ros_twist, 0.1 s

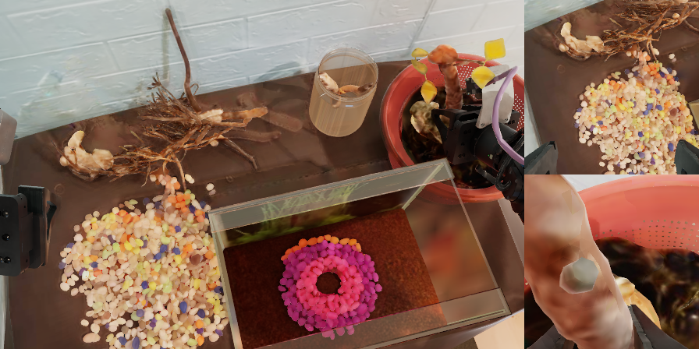R 447 -358 115, 82 16 -54, 8 -98 -17, 24. L 345 196 326, 54 -17 -82, -30 -95 1, 61. Camera 150 0 754, 37 -8 -92, -22 -98 0

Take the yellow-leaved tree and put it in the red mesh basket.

right_twist: {linear: {x: 0.002, y: -0.002, z: -0.028}, angular: {x: 0.00, y: 0.00, z: 0.00}}
right_gripper: {position: 0.006}
left_twist: {linear: {x: 0.003, y: 0.001, z: 0.002}, angular: {x: 0.00, y: 0.00, z: 0.00}}
left_gripper: {position: 0.062}
